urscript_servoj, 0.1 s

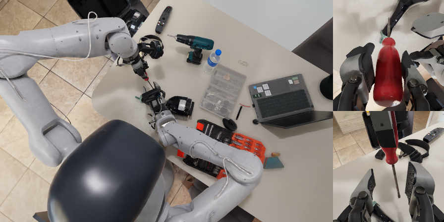R joints 12 -70 -34 -116 10 34 -28, 374 154 224, 52 84 -14, 85 -52 0, 45. L joints 119 49 -121 -101 -49 -9 -58, 402 200 253, -1 -30 -95, -56 -79 25, 33. Camera 199 -61 1086, 14 10 -99, 56 -83 0
servoj([0.2083, -1.2292, -0.5867, -2.0298, 0.1765, 0.5989, -0.4828]) # right
rq_move(160) # right
servoj([2.0839, 0.8600, -2.1058, -1.7582, -0.8510, -0.1637, -1.0137]) # left
rq_move(186) # left

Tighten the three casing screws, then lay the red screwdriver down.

servoj([0.2188, -1.0843, -0.5638, -2.1379, 0.2606, 0.5126, -0.4607]) # right
rq_move(255) # right
rq_move(255) # left
